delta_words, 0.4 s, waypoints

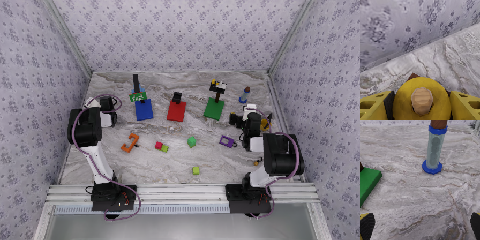R 328 886 549, 9 45 89, 100 -4 -8, 93. L -485 918 588, -76 46 45, 51 0 86, 53. Camera 957, -1 86 50, 100 1 0

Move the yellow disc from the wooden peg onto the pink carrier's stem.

R right 0 tipaway 0 L right 3 up 44 near 5 ccw 1 tipleft 2 close 12
